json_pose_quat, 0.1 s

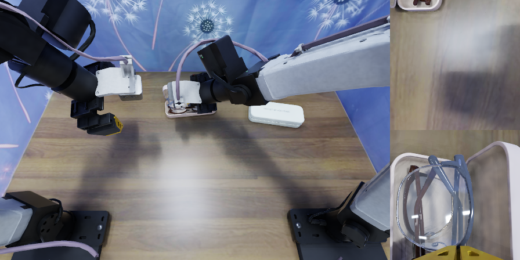R 335 25 65, 42 56 -72, 83 10 56, 1. L 239 185 153, 22 -28 -94, -97 -14 -18, 86. Camera -14 12 498, 48 -1 -87, -1 -100 0
{"right": {"position": [0.335, 0.025, 0.065], "rotation": [0.001, -0.558, -0.740, -0.376], "gripper": 0.001}, "left": {"position": [0.239, 0.185, 0.153], "rotation": [0.031, 0.734, -0.655, 0.175], "gripper": 0.086}}

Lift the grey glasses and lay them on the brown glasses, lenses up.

{"right": {"position": [0.343, 0.020, 0.042], "rotation": [-0.004, -0.568, -0.736, -0.368], "gripper": 0.000}, "left": {"gripper": 0.094}}
